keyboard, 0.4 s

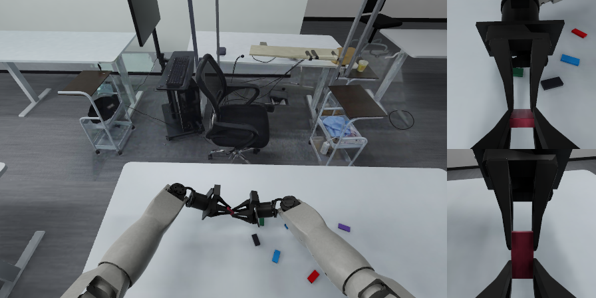R 47 799 407, -97 24 2, 3 7 100, 20. L 20 780 409, 90 43 -7, -5 -6 -100, 20. Base. Camera 887, 0 73 68, 100 0 0

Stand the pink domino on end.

R> a6 f6 s5 j8 x4 L> f5 s6 k1 j7 x6
